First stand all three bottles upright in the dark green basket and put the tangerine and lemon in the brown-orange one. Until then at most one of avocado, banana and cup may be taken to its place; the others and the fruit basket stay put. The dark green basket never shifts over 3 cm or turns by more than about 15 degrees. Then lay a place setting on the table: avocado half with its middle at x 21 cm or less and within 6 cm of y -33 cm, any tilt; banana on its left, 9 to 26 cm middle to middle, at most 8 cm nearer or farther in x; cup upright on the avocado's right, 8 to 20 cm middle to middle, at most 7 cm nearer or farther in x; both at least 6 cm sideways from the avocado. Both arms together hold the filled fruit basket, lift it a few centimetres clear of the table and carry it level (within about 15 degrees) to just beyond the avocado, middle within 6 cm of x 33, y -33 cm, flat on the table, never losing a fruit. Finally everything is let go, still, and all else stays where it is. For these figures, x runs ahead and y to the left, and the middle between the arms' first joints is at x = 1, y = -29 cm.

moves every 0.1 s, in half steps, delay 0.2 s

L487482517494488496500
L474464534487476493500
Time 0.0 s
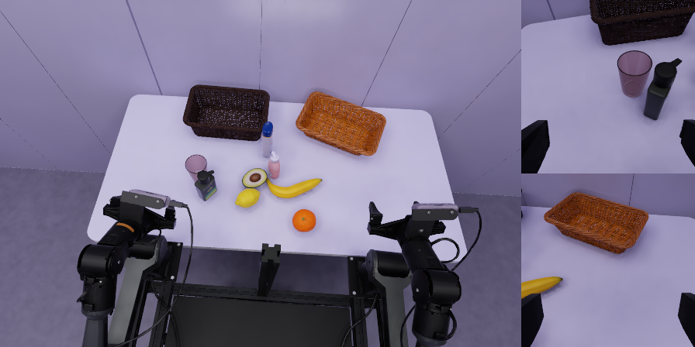C562 R587670322500548588600496502100 L438680330507560580598512483100

L457440573483458489494
L447426602483446487494
L453430630485448487494
L462442643489452489500
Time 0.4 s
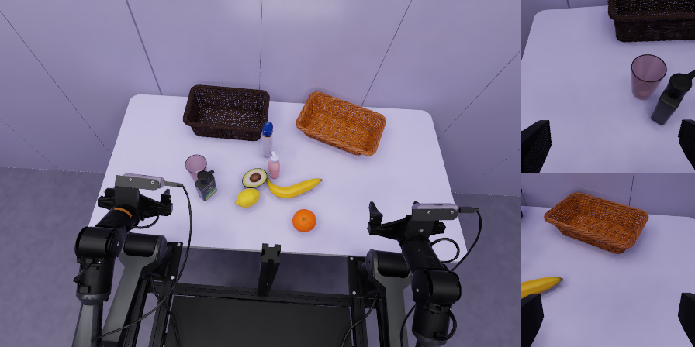C562 R587670322500548588600496502100 L434674337498567574600507496097

L503462646493472492495
L537476644496488494500
L580492628498506496500
L607502616498516498500
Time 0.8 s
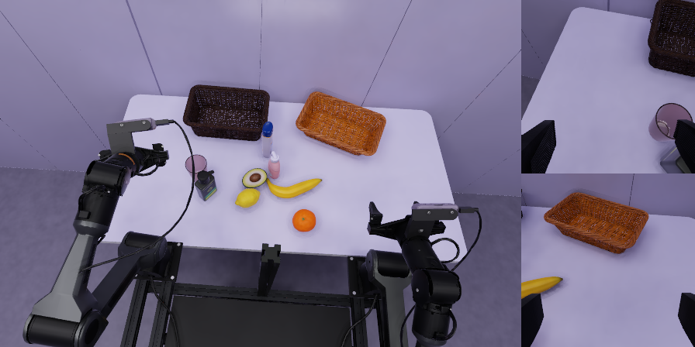C562 R587670322500548588600496502100 L429666359485574565598503519090

L625512597500522498500
L635516586500524498500
L644526570500524498495
L649526559500524498495
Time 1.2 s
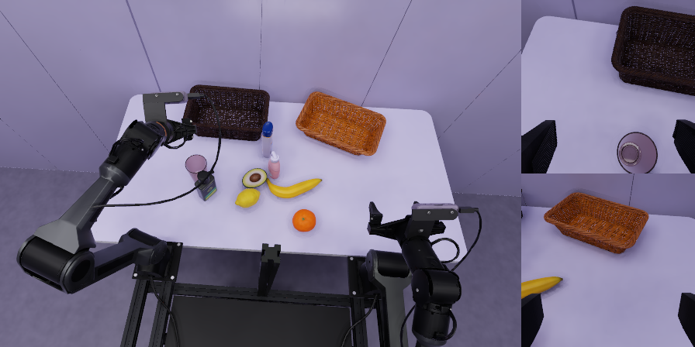C562 R587670322500548588600496502100 L447668378491577563599503510089

L652534545500524498495
L653540533500522498500
L654546519502522498500
L653550511502522498500
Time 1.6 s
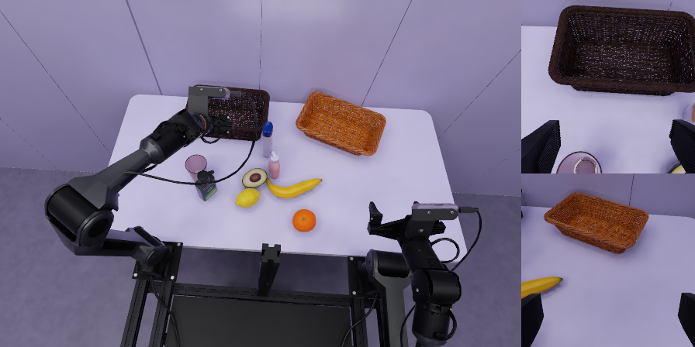C562 R587670322500548588600496502100 L471674387500578562600503497084

L646552499500522496500
L642554492500522496500
L615546487500518496500
L593538487500514498500
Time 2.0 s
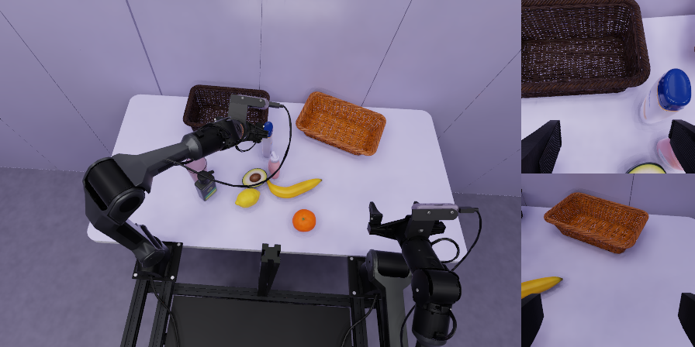C562 R587670322500548588600496502100 L495683388508579561599502484083

L556520492502508498500
L528506498
L512500501
L508498501
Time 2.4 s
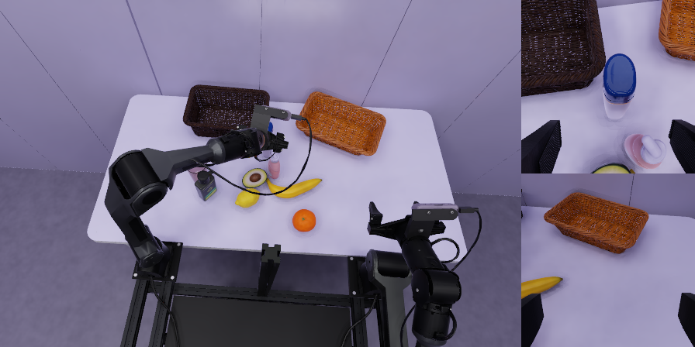C562 R587670322500548588600496502100 L509690386513579560597501477083

L508498501
L508500501
L506500500
L504500500
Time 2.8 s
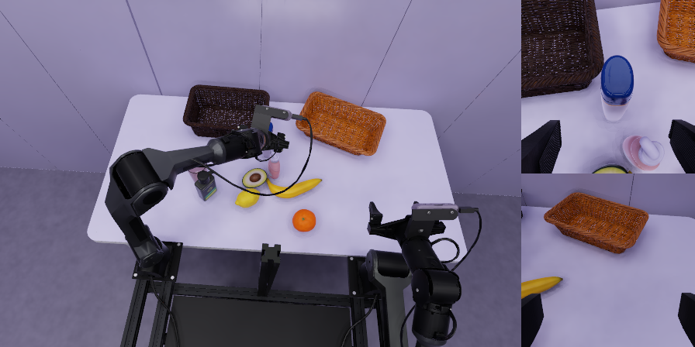C562 R587670322500548588600496502100 L509689386513579560597501477083

hold
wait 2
L503518516498498500500
L506538534
L508566558
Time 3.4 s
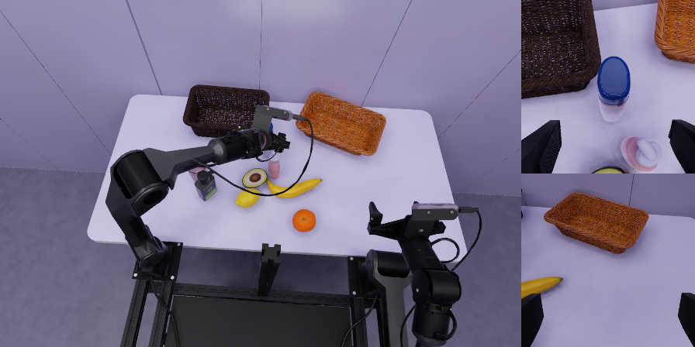C562 R587670322500548588600496502100 L510690386514578560597501477083

L507584574
L507576568
L506560556
L501530534502496500468
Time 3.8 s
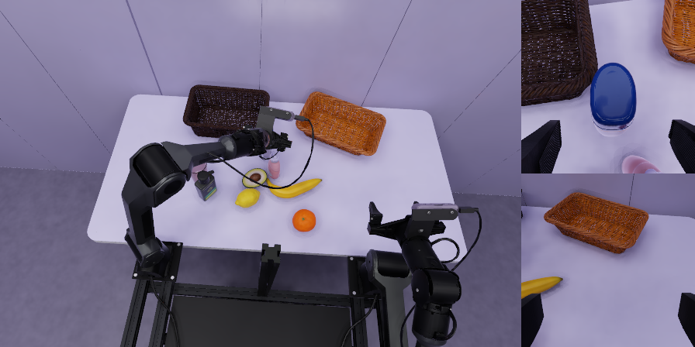C562 R587670322500548588600496502100 L513701394513579559597501476083

L497510518502496500468
L495498510502498500483
L494496506
L492498505
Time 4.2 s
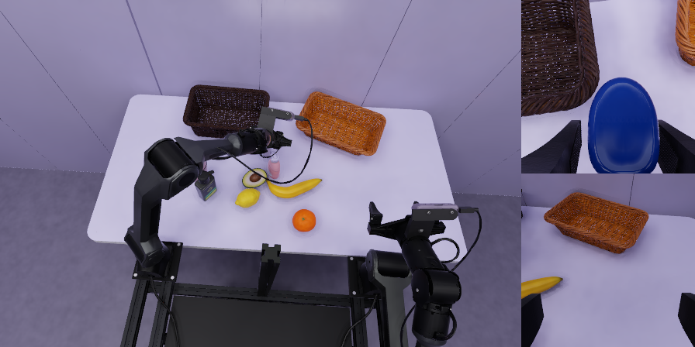C562 R587670322500548588600496502100 L513707399513579560597501477053

L492498505
L494500502
L496500502500498500460
L496500502500498500460
L498500500500498500463
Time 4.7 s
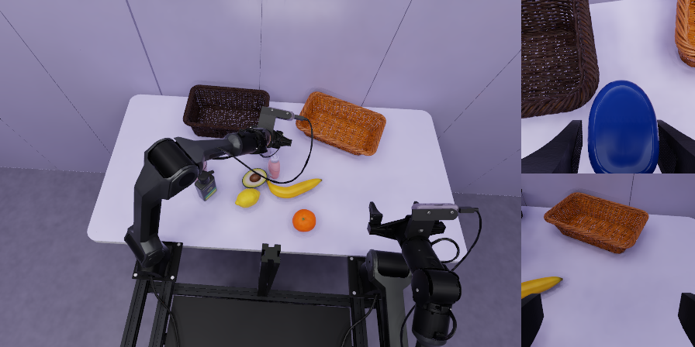C562 R587670322500548588600496502100 L513707399513579560597501477045

L498500500500498500466
L498500500500500500466
L498500500500500500466
L498488500
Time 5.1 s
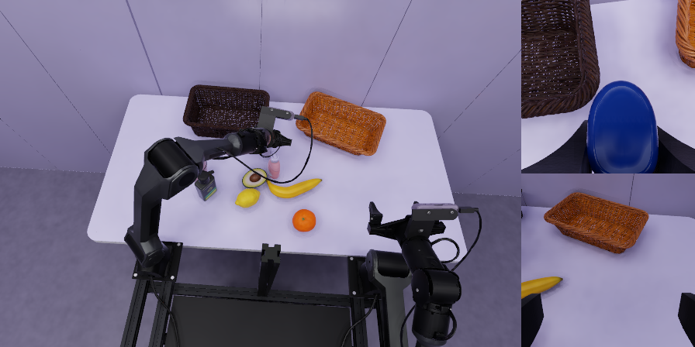C562 R587670322500548588600496502100 L513707400513579560597501477035

L498476500
L498450500
L498422500
L502428502
L504446502
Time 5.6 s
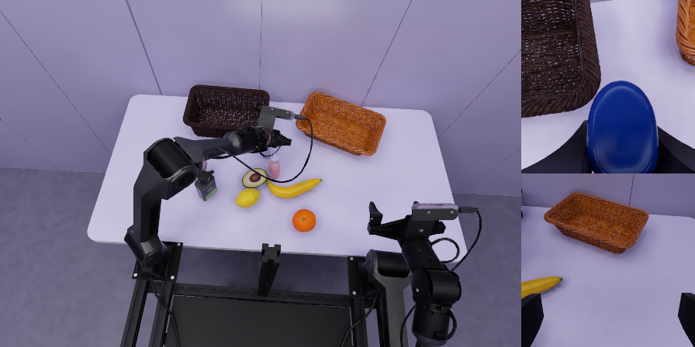C562 R587670322500548588600496502100 L513705399512580559597503477035

L506468502
L504478502
L504478502
L506478502
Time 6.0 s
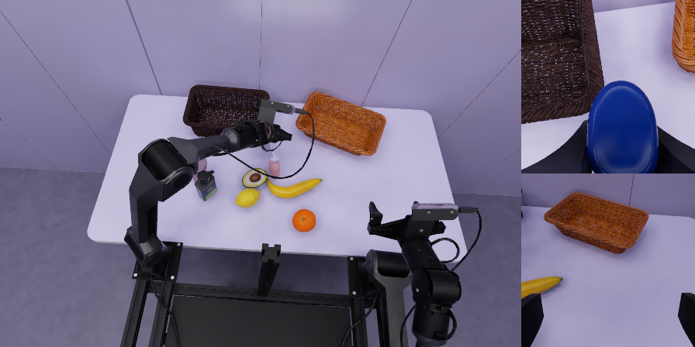C562 R587670322500548588600496502100 L512700399511580559597503477035

L506480502
L504484502
L502492500
hold
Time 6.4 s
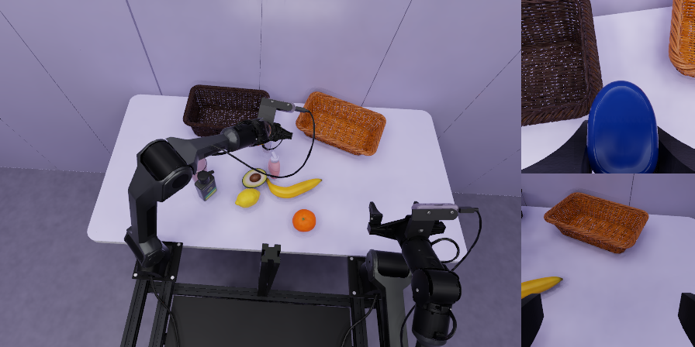C562 R587670322500548588600496502100 L513698400512579560597502478035

hold
hold
L498474502
L494446504
L493416509
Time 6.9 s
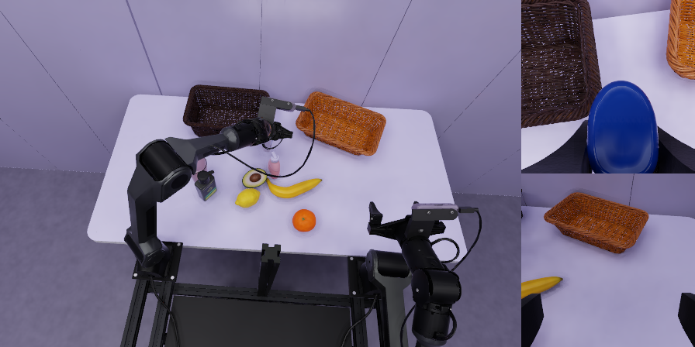C562 R587670322500548588600496502100 L513697400513579560597501478035

L493402509
L485390515
L479384520498498500490
L464414535498494500490
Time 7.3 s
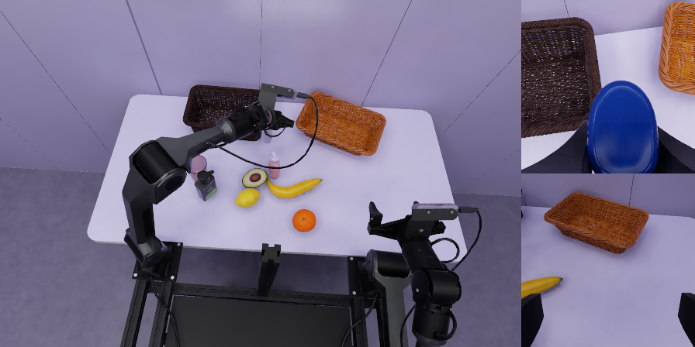C562 R587670322500548588600496502100 L512683401513579560597501478035

L451444546498492500490
L433504567498486502490
L422546582498484502490
L415582595498482502490
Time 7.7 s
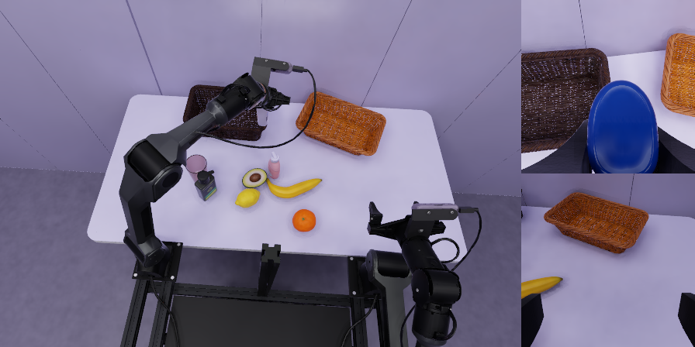C562 R587670322500548588600496502100 L506668408511579561598500481035

L417600598498482500490
L419606598500482500490
L423608596500482500490
L436608581502486500490
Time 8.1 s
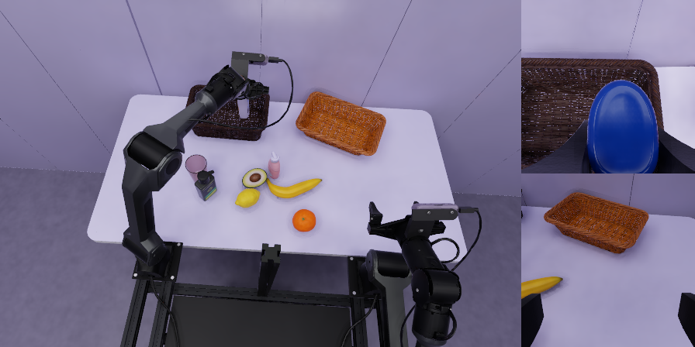C562 R587670322500548588600496502100 L491679422503580560600501494035

L449608566502490500490
L471590542504494500490
L490570525
L501548514
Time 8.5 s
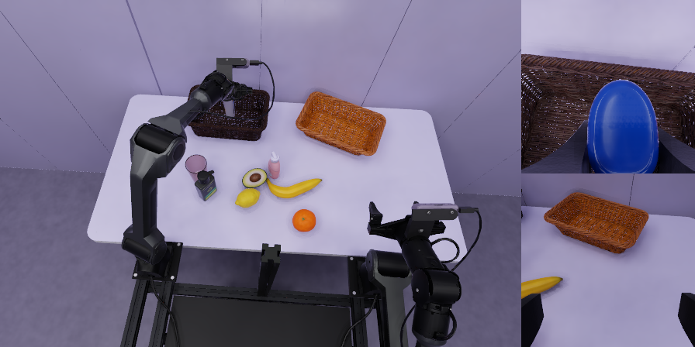C562 R587670322500548588600496502100 L478696434497580559600502504035

L505534510
L504522506
L504516504
L504512504
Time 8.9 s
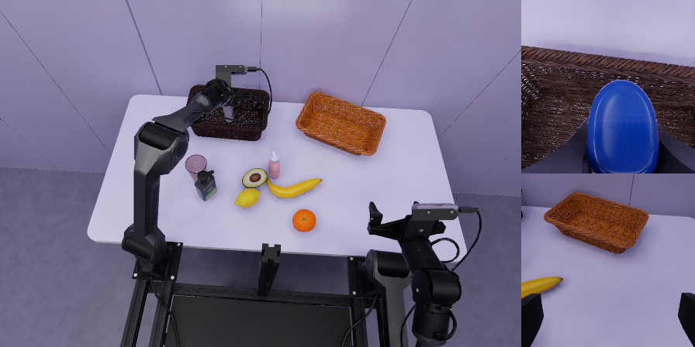C562 R587670322500548588600496502100 L477703436496580560600501504035

L504512504
L504512504
L504512504
L502510502
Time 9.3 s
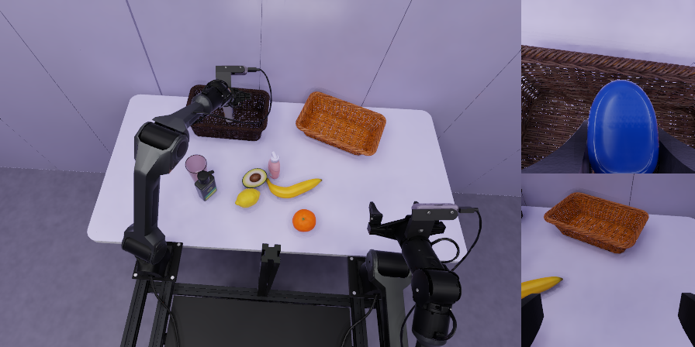C562 R587670322500548588600496502100 L477704436496580560600501504035

L500508500
hold
hold
hold
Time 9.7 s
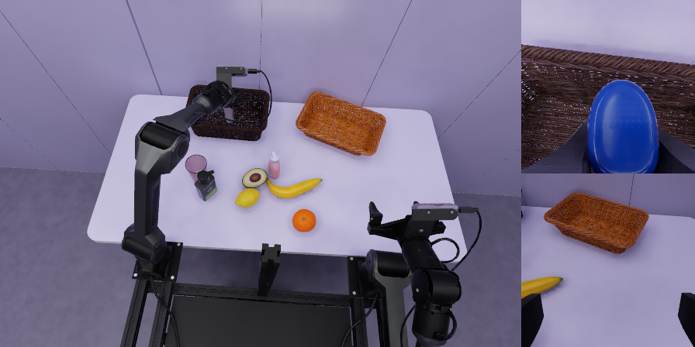C562 R587670322500548588600496502100 L478705436497579561600501503035

hold
L500500500500500500525
L500500500500500500525
L500500500500500500521
hold
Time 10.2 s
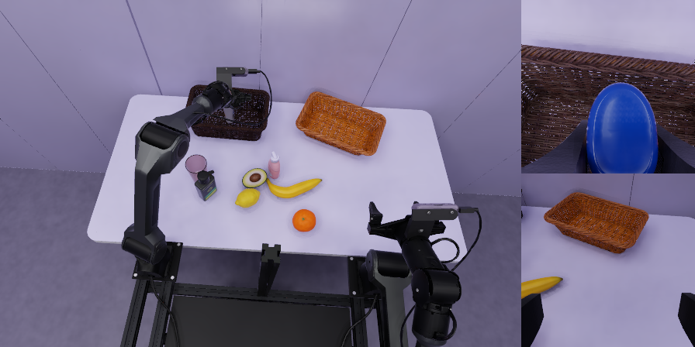C562 R587670322500548588600496502100 L478705437497579561600501503047

hold
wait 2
R521486518494512502500 L499480480
R545472535490526507500 L499458464
R575454571486542507500 L493434436
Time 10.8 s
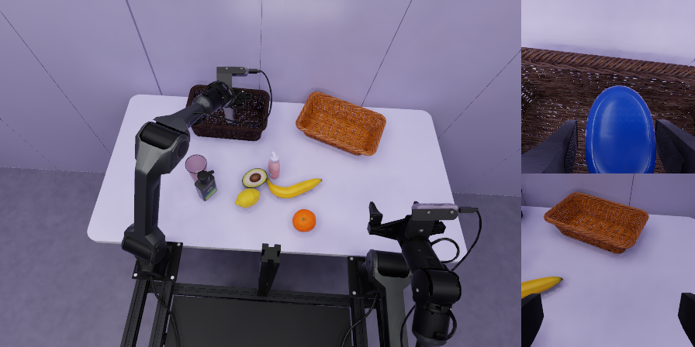C562 R587670322500548588600496502100 L478705437498579561600501503059

R598438599486554507500 L494420414
R595444621488550503500 L472428392494498498505
R586452630492542499500 L449438379490496499505
R538470636496520496500 L419466380488496501508
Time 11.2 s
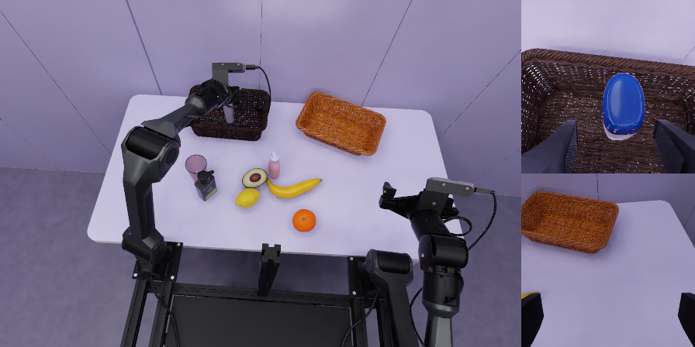C562 R598665333516558580598501480100 L476692428497578563600501504060

R494480641498500496500 L399490383486494501506
R438490633502480498500 L385506388486494501509
R399496626502466498500 L382512390488494499507
R369502606502458498500 L384510392490496499509
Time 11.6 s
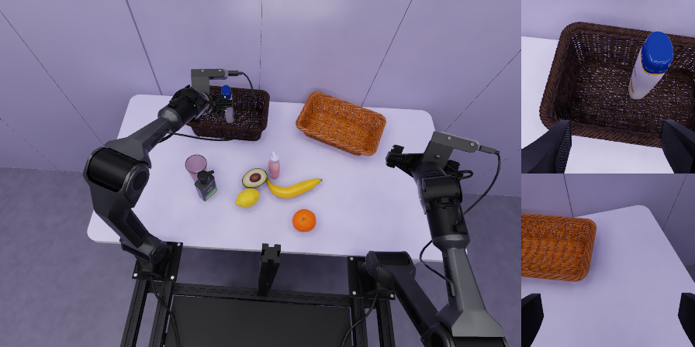C562 R603661355524562574595499470100 L462683408496580559600501507070

R356504593502456498500 L388508394490496499507
R347508573504456498500 L390508396490496499509
R342512560504458498500 L390508396490498497507
R337514542504458498500 L390512392488498497509
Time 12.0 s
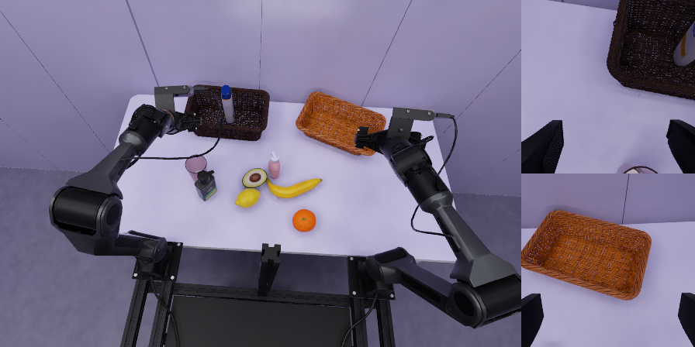C562 R582663372507563577600498492100 L441683390493583555599501511081

R334516530504460500500 L392512392488500497507
R333520514502460500500 L400512395488500497509
R332522502502460500500 L406512401490500497506
R333526488502460500500 L430510421492502495505
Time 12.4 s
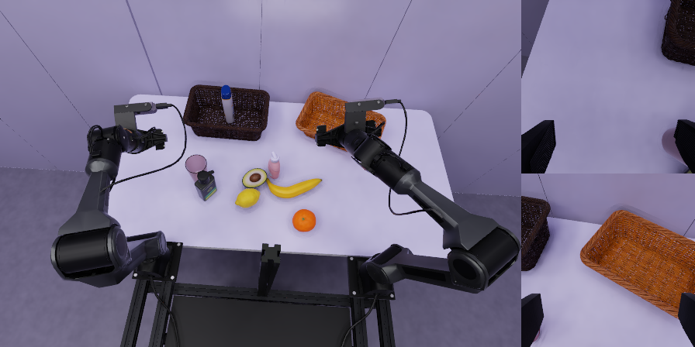C562 R555668378489564576599498516100 L420683373491586551599501516093

R332530478502460500500 L451510439494504494500
R337534464502462500500 L480508467496506494500
R340536454502462502500 L499506486498504494500
R345540441502462502500 L508504497500504494500
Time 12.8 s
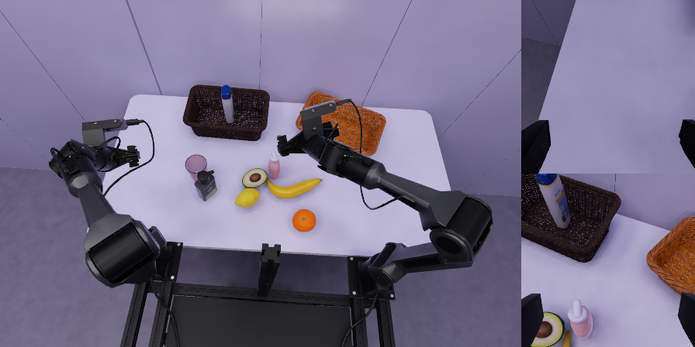C562 R528673375472565571593498538100 L406684360490588547598501518099

R349544435502462502500 L510504499
R356552424502464500500 L510504501
R362558418502464500500 L508504501
R377566415500466500500 L508504501
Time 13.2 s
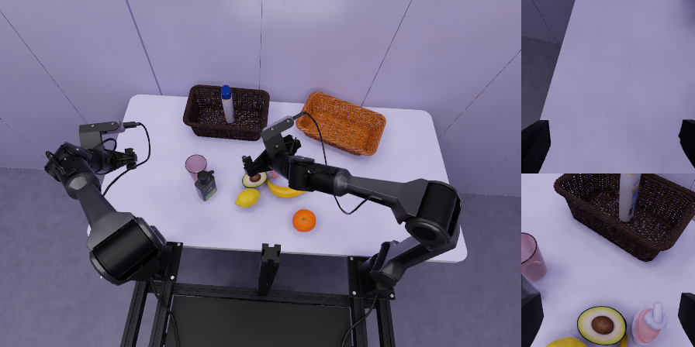C562 R503682365458565563582498557100 L405684359492588547599501516099

R389570414498468502500 L506504500
R421566436498478502500 L504504500
R447560456500484502500 L502504500
R472536478500492500500
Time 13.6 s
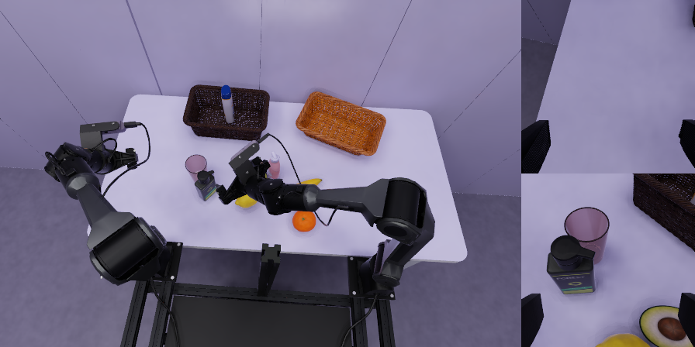C562 R484694351448566554571499571100 L406684359493588547599499516099

R489518491
R498508496
R498506498
R498506498
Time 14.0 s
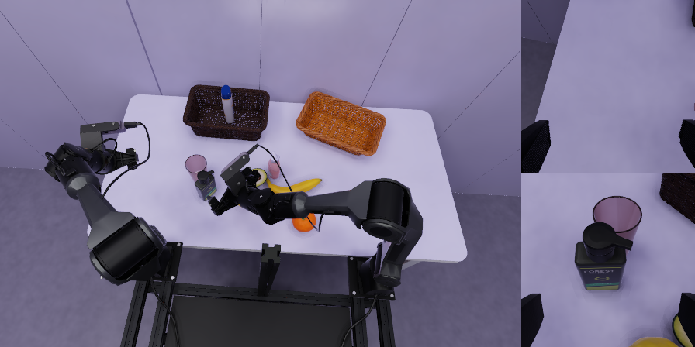C562 R479699347444566550567501574100 L406684359493588547599499515099

R498506498
R498504498
hold
hold
hold
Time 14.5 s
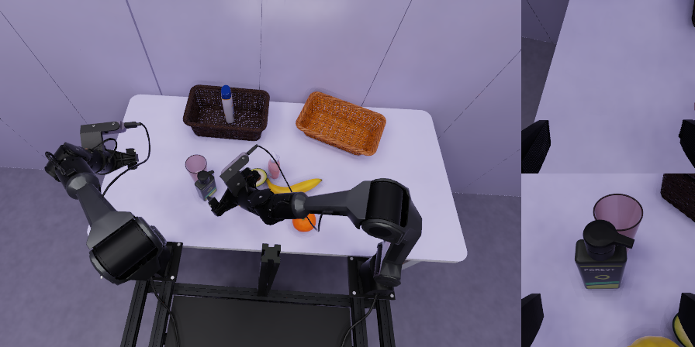C562 R479700347444566550567500574100 L406684359494588547599499515099

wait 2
R477512514
R452524526502500502500
R429548547
R418564560
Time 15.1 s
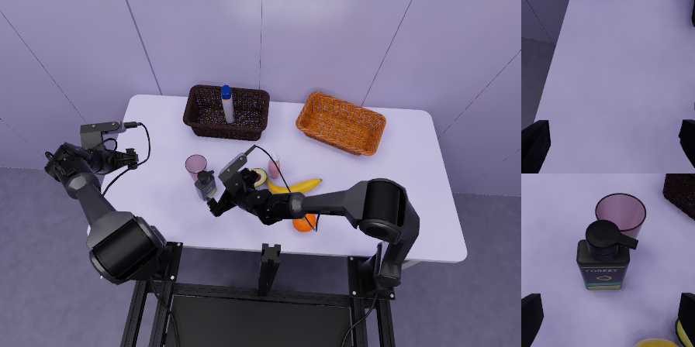C562 R477701347444566550566499575100 L406684359494588547599499515099

R430562559
R448552552
R472526532500502502477
R487506519500502502477
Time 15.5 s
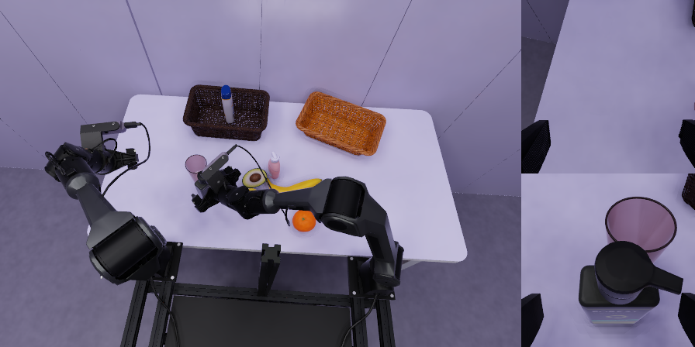C562 R465712355444566550566499575100 L406684359494588547599499515099

R497496510500502502489
R499494508
R501496508
R501496508
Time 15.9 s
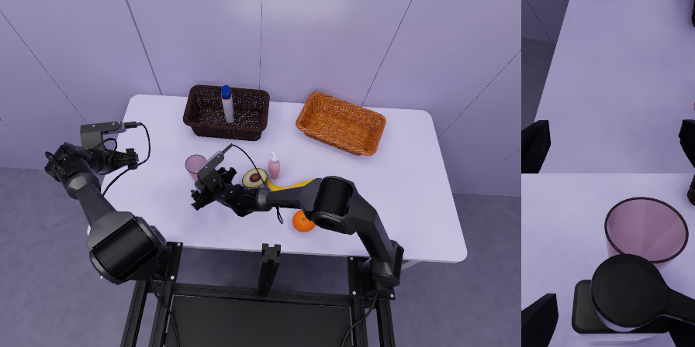C562 R462715357444566550566498575078 L406684359494588547599499515099

R500496506500502502460
R500498504500500502460
R500498502500500502460
R500498500500500500460
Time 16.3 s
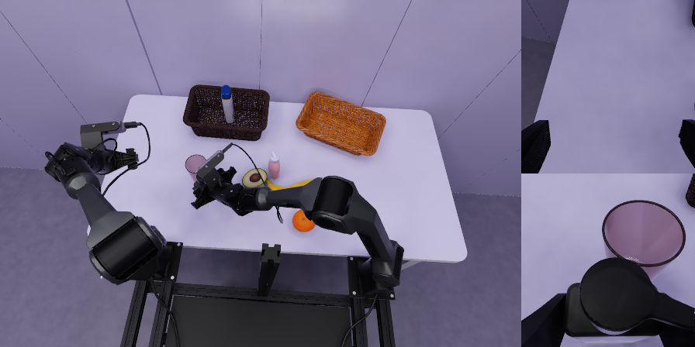C562 R462715358444566551566499575062 L406684359494588547599499515099

R500500500500500500460
R500498500500498500460
R500486500
R502476500
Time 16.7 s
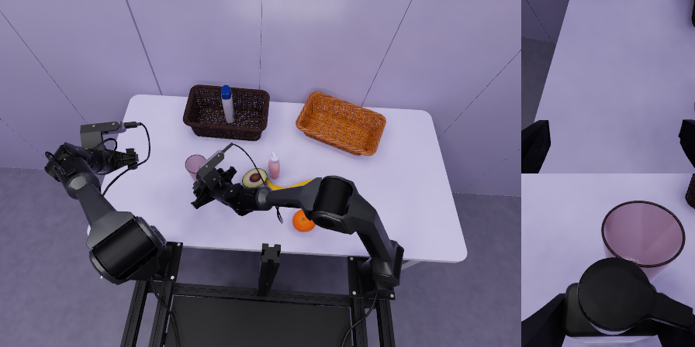C562 R462715358444566551566499575061 L406684359494588547599499515099

R502448500
R500422500
R496428502
R496446504502502504490
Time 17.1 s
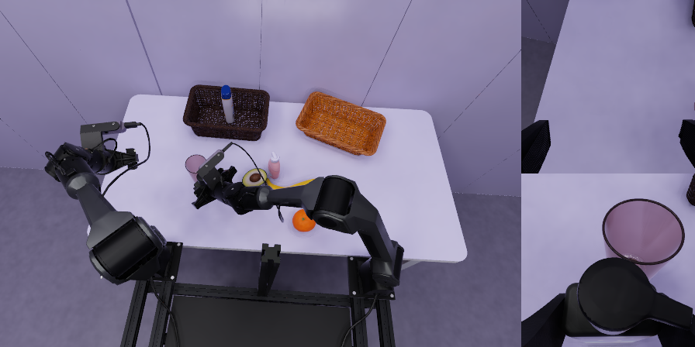C562 R463713357445567549565498576061 L406684359494588547599499515099

R498466504
R498478504
R496476504
R496476502
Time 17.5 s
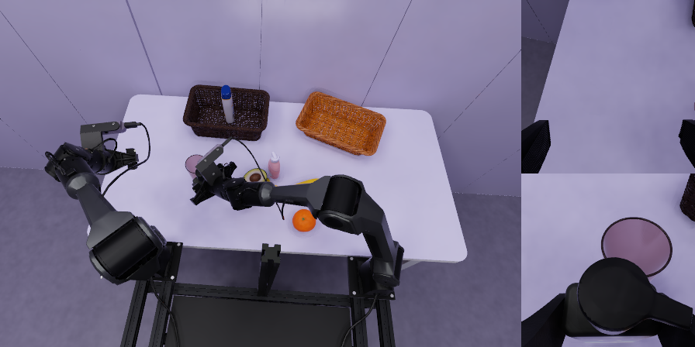C562 R463708358445567549566498575061 L406684359494588547599499515099

R496478502
R496484502
R498492502
hold
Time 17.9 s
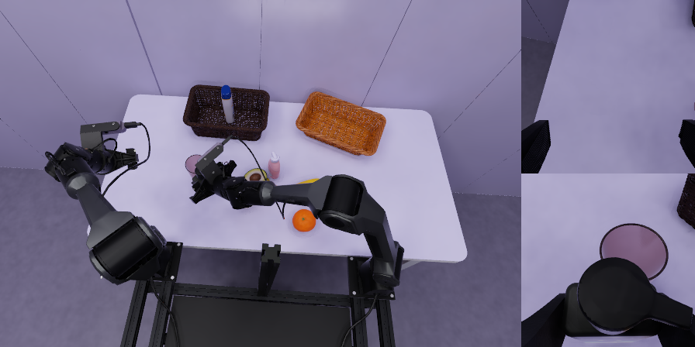C562 R462706358445566550566499575061 L406684359494588547599499515099

hold
hold
R502472504
R505444510
R510408521
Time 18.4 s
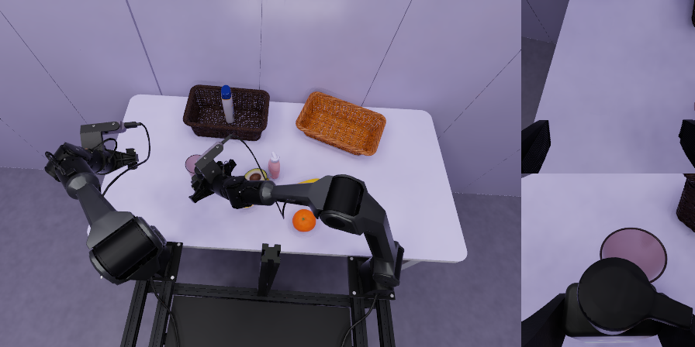C562 R462705358444566550566499575061 L406684359494588547599499515099

R514386531500502502490
R528388558500504500490
R538398579500506500490
R550438611500510498490
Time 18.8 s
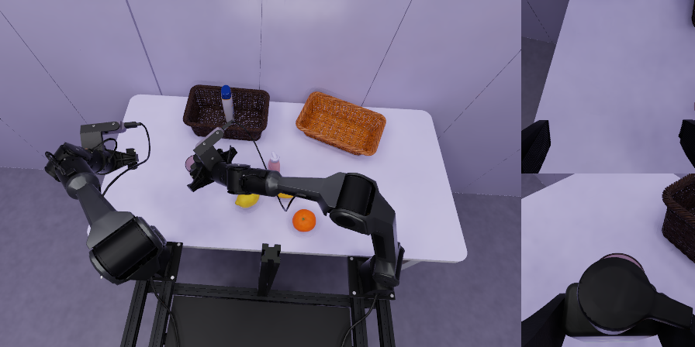C562 R464690362445566551567499574061 L406684359494588547599499515099

R560472630500514498490
R565498642498516500490
R563516646498516500490
R561524646498516500490
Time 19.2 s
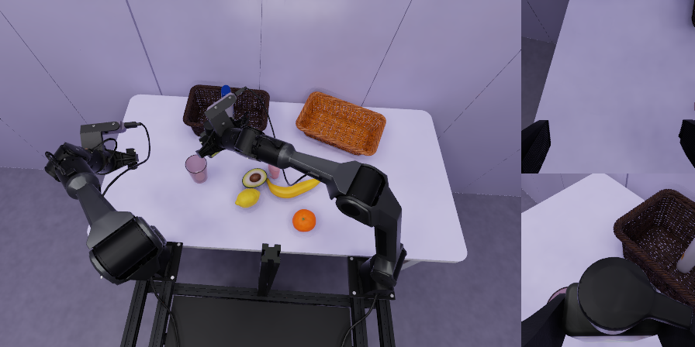C562 R473678381449566555573499569061 L406684359494588547599499515099

R559522646500516500490
R556534640500516500490
R554546636500514500490
R544582613500510500490
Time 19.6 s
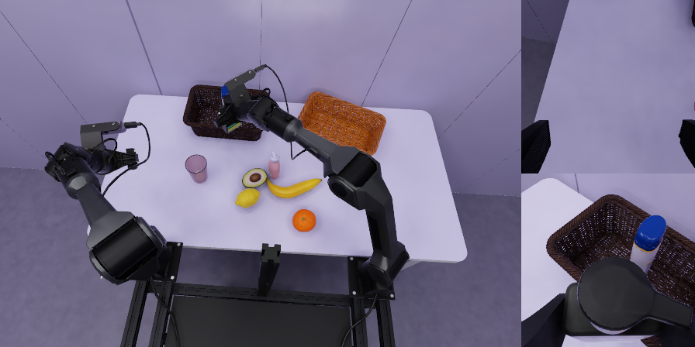C562 R484681406456567559580500560061 L406684359494588547599499515099

R535614590500508500490
R518628559
R501626538
R493596521504498506490
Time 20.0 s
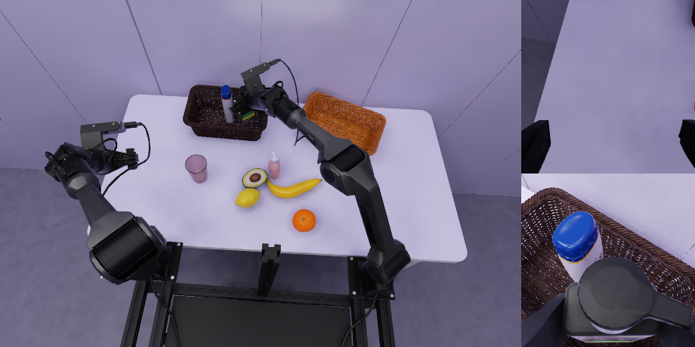C562 R494695424462569561584499554061 L406684359494588547599499515099

R493566515504498506490
R495538512506498504490
R495522510506498504490
R497512510504500504490
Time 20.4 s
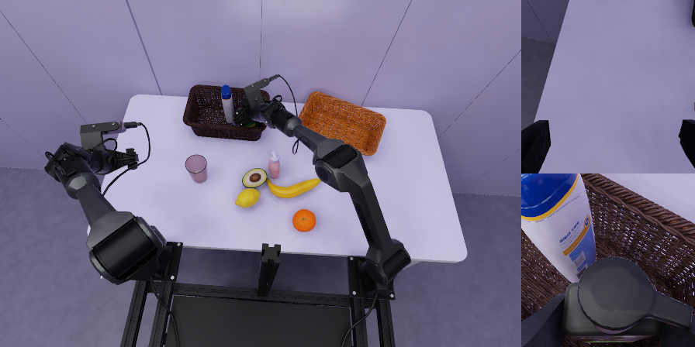C562 R494711426461569560584500554061 L406684359494588547599499515099

R497510508
R496508506
R496504506
R496502506
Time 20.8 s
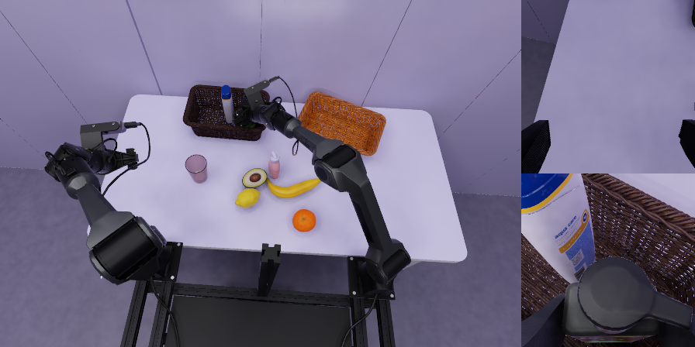C562 R494713427461569561584500554061 L406684359494588547599499515099

R496502506
R496504504
R498504502
hold
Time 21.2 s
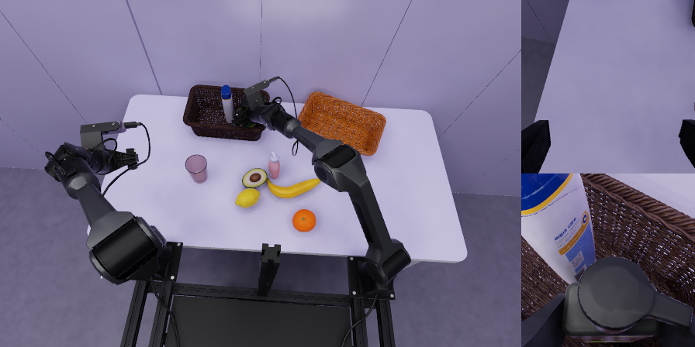C562 R494713427460568561584501554061 L406684359494588547599499515099

hold
hold
hold
R502502500500500500526
